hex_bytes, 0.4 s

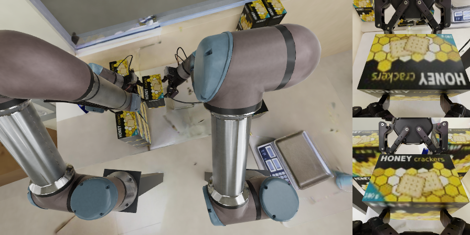R -105 840 419, -62 77 -11, -16 1 99, 88. L -212 842 399, 50 86 9, 15 1 -99, 88. Camera 1175, -4 96 29, 100 4 0

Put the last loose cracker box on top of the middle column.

8DA7DE8588088007F900076982D74B8067FB7F8000
